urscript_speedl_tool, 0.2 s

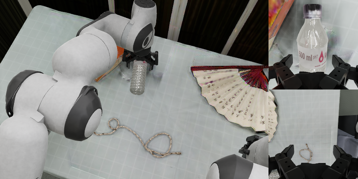R 270 705 90, 0 100 3, -35 2 -94, 85. L 23 994 546, -3 98 -19, 99 1 -12, 85. Camera 1028, 0 91 41, 100 0 0

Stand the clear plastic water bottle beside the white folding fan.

speedl(in_tool([0.000, 0.000, 0.000, 0.00, 0.00, 0.00]), a=5) # right
rq_move(0) # right
speedl(in_tool([-0.002, 0.000, 0.005, 0.00, 0.00, 0.00]), a=5) # left
rq_move(0) # left
